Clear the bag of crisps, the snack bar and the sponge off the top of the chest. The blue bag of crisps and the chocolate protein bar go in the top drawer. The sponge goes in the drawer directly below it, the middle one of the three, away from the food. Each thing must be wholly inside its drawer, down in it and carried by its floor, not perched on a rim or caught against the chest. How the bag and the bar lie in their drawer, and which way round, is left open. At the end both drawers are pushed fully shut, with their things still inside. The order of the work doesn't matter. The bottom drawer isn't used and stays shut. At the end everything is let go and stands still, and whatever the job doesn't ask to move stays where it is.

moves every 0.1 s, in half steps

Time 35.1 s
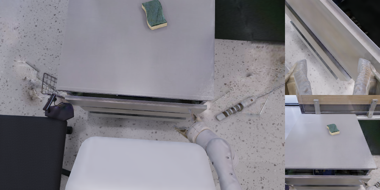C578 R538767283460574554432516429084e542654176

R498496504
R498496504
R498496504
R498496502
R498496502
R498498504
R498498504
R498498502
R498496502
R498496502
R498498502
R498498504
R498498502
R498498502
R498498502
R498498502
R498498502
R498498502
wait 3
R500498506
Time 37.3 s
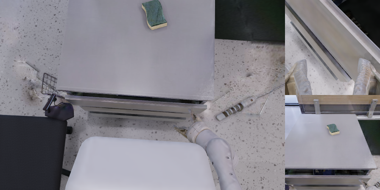C578 R538767283460574555432516429084e542654176

R502498512
R502498512
R502498512
R504500512
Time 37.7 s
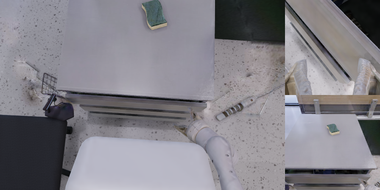C578 R538767285460574555432516428084e543654177

R504500510
R504500510
R504500512
R504500512
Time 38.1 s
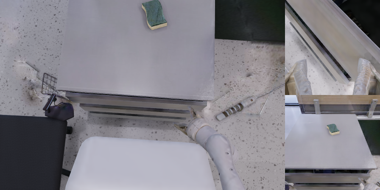C578 R538768286460574554432516428084e545655178

R505498516
R500500500500500500500
R500500500
hold
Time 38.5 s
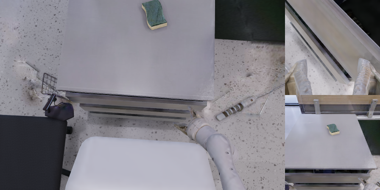C578 R538768286460574554432515428084e545655179

hold
hold
R497532484500504504460
R493562466500508508460
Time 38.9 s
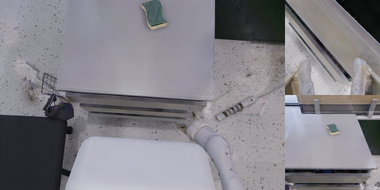C578 R538771285460573555431516429061e549657179

R493598476497526526460
R496612506500540540460
R493620520500544548462
R493618522500546550477
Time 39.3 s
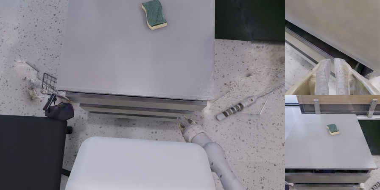C578 R538792288460562568413497452003e570675180

R491612530500540546500
R491608538500536542500
R494584554499522526500
R494564560499508514500
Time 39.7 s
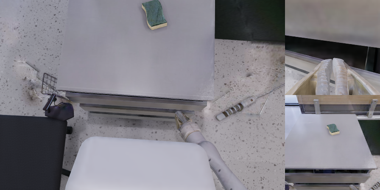C578 R538809298462553576407477470000e591703184

R499548566
R500548564
R500542556
R500536546
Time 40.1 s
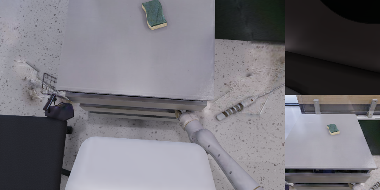C578 R538817311462552576408475471000e598712198

R500532510
R499528480
R500526440486500501500
R495520414474500501500
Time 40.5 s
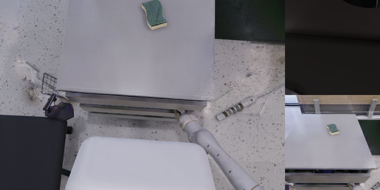C578 R538821307462556574408473472000e598712200

R496518398468500501500
R496522388466500501500
R498524386464498499500
R495526382460498500500
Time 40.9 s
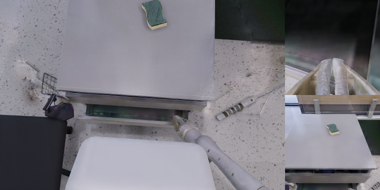C578 R537822291461568562408468478000e592696202

R497526380458500502500
R499520384460498502500
R502514400464498499500
R500510408464500499500
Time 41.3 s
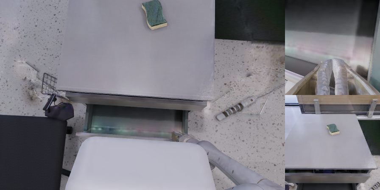C578 R535826268459583539409460489000e583680213

R501508424472500499500
R502506436478498501500
R503504464488500500500
R503502482
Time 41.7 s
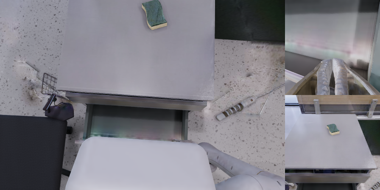C578 R535827259459587529409459493000e579675219

R504500492
R502500492
R502500494
R502502494
R502502492
R502500494
R502500494
R502502494
R502502494
R502500494
R502500494
R502502494
R502502494
R502500494
R502500494
R502502494
R502502494
R502500494
R502502494
R502502494
R502500494
R502500494
R502502494
R504460498498500500540
R508420502498500500540
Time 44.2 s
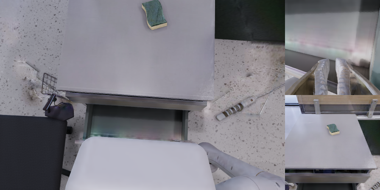C578 R534825258458586528410458494010e577672219

R518384511502498496540
R519368513502498494540
R519360515504498490540
R519358513506498488540
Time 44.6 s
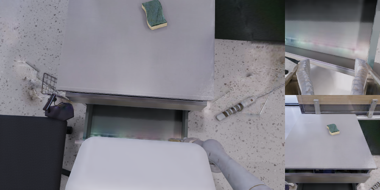C578 R536797260460588526409460493081e552652203

R517358513508496488540
R513356516508494488526
R507356516508496488511
R501356520510496488500
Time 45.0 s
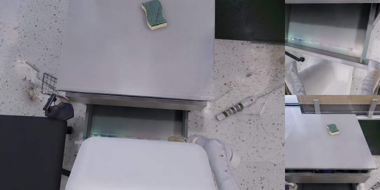C578 R537773262464590526407466490114e537648178

R493360520510496488500
R487362519508496488500
R479364519505496486500
R473366521505496486500
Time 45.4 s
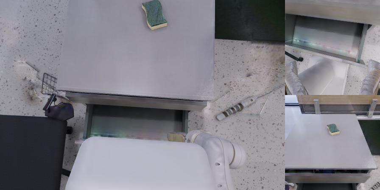C578 R534742266472592528404476485114e526651161

R467368523505494486500
R465370523505494486500
R464386549505496486500
R463402575506496488500
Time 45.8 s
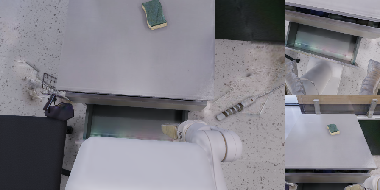C578 R526717274481593531403486481114e525651162

R466446605502496492500
R473478625500496494500
R475502633
R475508633500496498500
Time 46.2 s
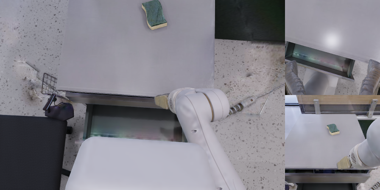C578 R521711296484593532403491479114e535647180

R477510633
R475508635498498498500
R475510635498498496500
R473512635
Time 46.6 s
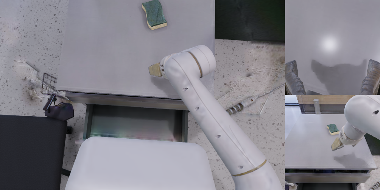C578 R516711326487593533403494477114e547648213

R477512635498498496500
R481512635
R477512635500498496500
R479512637
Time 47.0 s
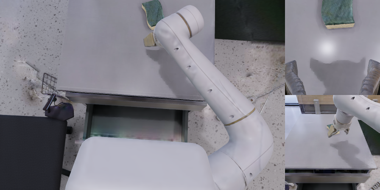C578 R511711354489593534403497475114e549653242

R479512635500500496500
R481512635
R482512609498500496500
R487514587
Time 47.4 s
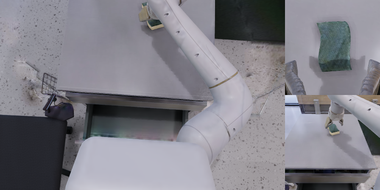C578 R507712377490594534403499475114e543660265

R496508546
R503508516
R508502502
R508500500
R508500500
R508502500
R508502500
R508502500
R508500500
R508500500
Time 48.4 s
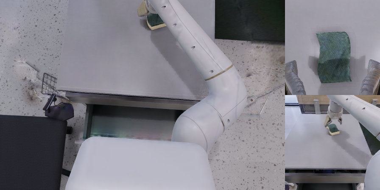C578 R506713381490594533403499475114e541662271

R506500500
R506500500
R506500500
hold
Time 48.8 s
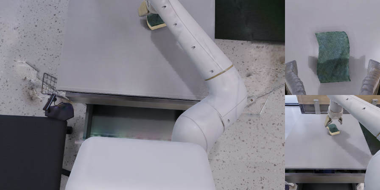C578 R506713381491594533403499475114e541662271

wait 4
R498520504
R496540510
R494556510
R492560510
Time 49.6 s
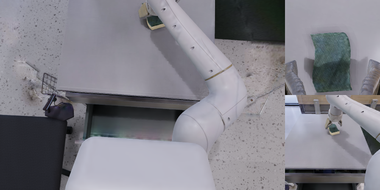C578 R507720383491594534403500475114e542663272

R494544508
R494528504
R496512502
R496506500
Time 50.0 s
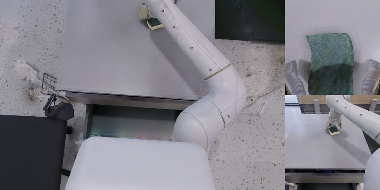C578 R506725384491594533403500475114e542664273

R496502500
R496502500
R496504500
R496504500
R496502500
R496502498
R496502498
R494502500
R494502500
R494502500
R494502500
R494502500
R494502500
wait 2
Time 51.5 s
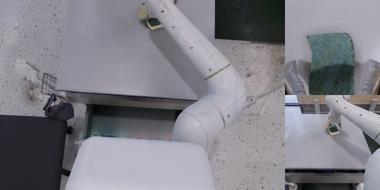C578 R506725384491594533403499476114e542664273

hold
R500500500500498500460
R500502500500498500460
R500500500500500500460
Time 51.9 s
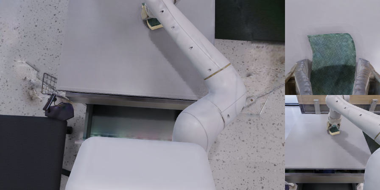C578 R506725384491594533403499475076e542664273

R502498500500500500460
R502498498500500500460
R502498498500500500460
R502468492500500500460
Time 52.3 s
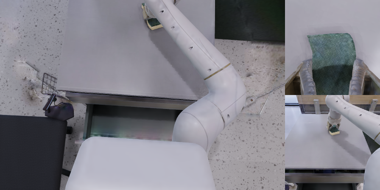C578 R506725384491594533403499475064e542664273

R501440484500500500460
R499422482
R501426482
R502454490
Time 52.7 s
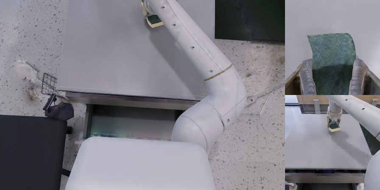C578 R505713381491594533403499475064e541662271

R502480498
R502496500
R502496500
R504496500
R504496500
R504496500
R504496500
R504496500
hold
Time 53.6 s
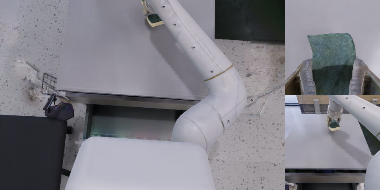C578 R506712380491594533403499475064e541662270

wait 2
R504498496e502498496
R512500488500496498490e510498488
R525504473498490498490e519496475
R536504459496484500490e527494463
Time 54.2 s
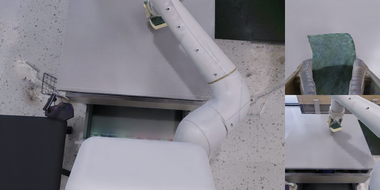C578 R509712377490594532405500470064e544661267

R548504444496482500490e534492451
R555504432496478498490e538490438
R557504420496474498490e539488426
R558502408496472500490e537486417
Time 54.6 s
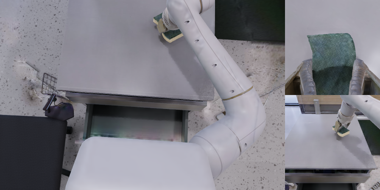C578 R520713362485595526412499453064e551659254

R558500398496470500490e534486405
R556500390498468500490e530486397
R547502380498464500490e522484391
R541502374498464500490e512484385
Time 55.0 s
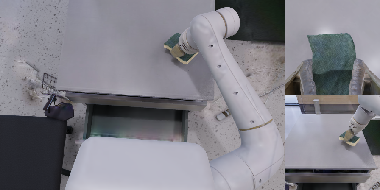C578 R531714339479596519427498432064e556656233

R533502373500464500490e501484384
R525502371502464502490e491484382
R515504373502464502490e481484385
R507506376502464500490e470486391
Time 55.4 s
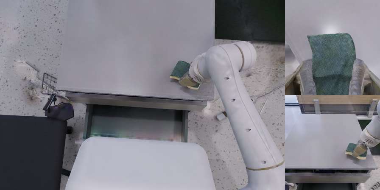C578 R535715313473595514449498414064e554653210

R497508380502466500490e462486397
R492510386502468502490e452486404
R486514394502468502490e449486416
R482514405502472502490e445488426
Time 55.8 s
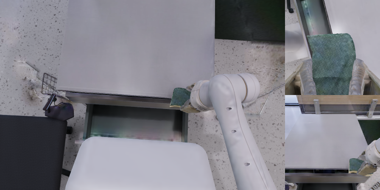C578 R533717291469595508473499404064e545651192

R477514415500474502490e443490436
R475514427500478502490e446492446
R476514437502480502490e448494454
R480514447502484502490e452494462
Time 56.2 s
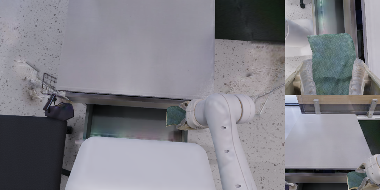C578 R529719276466594504489500401064e535649181

R482512459500488502490e461494473
R485508471500492500490e473496483
R491506484500496500490e484498491
R496504494e496500498
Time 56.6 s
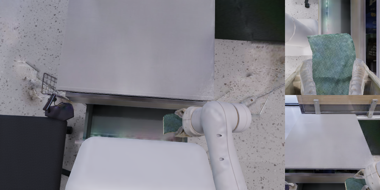C578 R526721271465594502494500400064e530649178

hold
hold
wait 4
R500540500
R500578500
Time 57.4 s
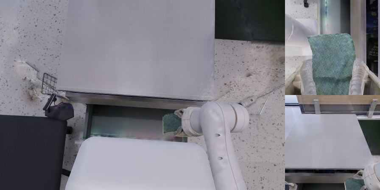C578 R526726272465594503494501400064e531649178

R500614494
R498628496
R498636494
R496634496
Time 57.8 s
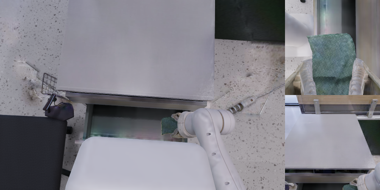C578 R526751272466594503494501400064e539652182

R494634494
R494636496
R494636494
R496636494
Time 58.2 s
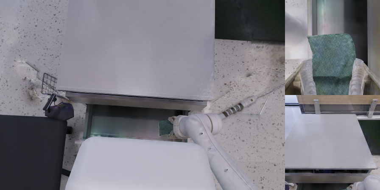C578 R526779272466594503494501400064e555658193

R496636494
R494638494
R494638492
R494638490
